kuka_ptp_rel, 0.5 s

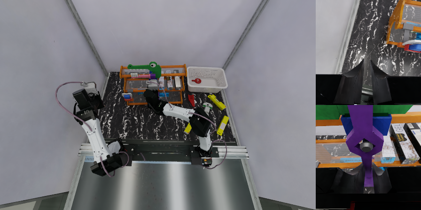R joints 57 114 87 13 55 11, 401 72 235, 99 2 -14, 3 -100 2, 16. L joints 28 55 70 -51 12 9, 246 402 297, 80 18 -57, 23 -97 1, 15. Camera -152 17 975, 49 2 -87, 3 -100 -1

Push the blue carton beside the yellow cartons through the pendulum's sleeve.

R: PTP_REL {A1 -0.03, A2 0.03, A3 0.16, A4 -0.12, A5 -0.07, A6 0.01}
R: GRIP(0.0)
L: GRIP(13.9)
